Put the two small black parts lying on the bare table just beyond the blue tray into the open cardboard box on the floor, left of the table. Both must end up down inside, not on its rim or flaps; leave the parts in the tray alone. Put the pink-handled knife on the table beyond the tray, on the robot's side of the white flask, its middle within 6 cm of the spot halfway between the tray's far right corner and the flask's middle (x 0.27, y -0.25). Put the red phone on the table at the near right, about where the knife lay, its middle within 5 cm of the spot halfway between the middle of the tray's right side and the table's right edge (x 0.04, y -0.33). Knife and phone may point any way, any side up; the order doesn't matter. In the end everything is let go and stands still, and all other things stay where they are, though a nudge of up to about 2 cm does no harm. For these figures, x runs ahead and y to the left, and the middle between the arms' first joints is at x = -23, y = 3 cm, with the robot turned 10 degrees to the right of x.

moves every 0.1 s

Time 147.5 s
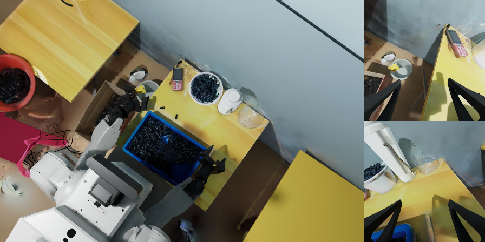C581 R549839262557538573567530432089e434843158 L450856337545563563589463473089e373848211

L501495500500502498500
R498498504 L504489499499503496500
R498498504 L507484498498510489493e465499523
R499499503 L512479498498517481493e444496535
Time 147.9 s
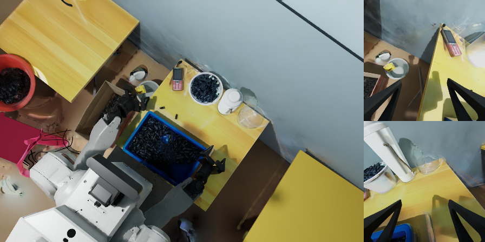C581 R549839262557538573567530432089e434843158 L452853336554561558584456468084e369847214

L513480498500523477493e428491545
L510483500500524476500e425486550
L512488497501526474495e427482552
L514488496502527473500e433479554
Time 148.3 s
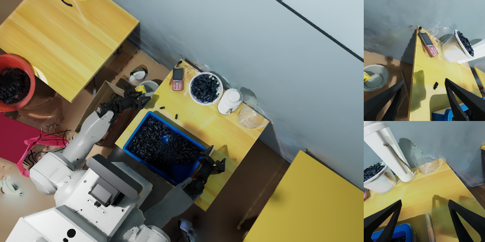C581 R549839262557538573567530432089e434843158 L456848336576546545564440452078e352846225

L514487497505529474494e441478560
L515488496506531476500e452479564
L518490495509532481494e462480569
L519491496512531486500e474482572
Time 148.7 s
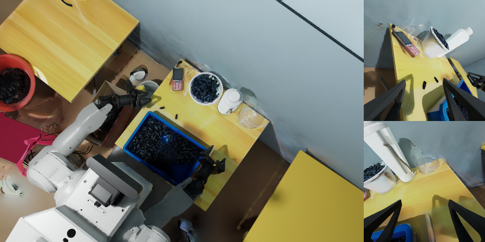C581 R549839262557538573567530432089e434843158 L462846333596522518528431433069e337839244

L519492497516530492494e482482574
L518496498519529497500e489481573
L517497498522527501494e494480571
L515496500523525503500e499479566
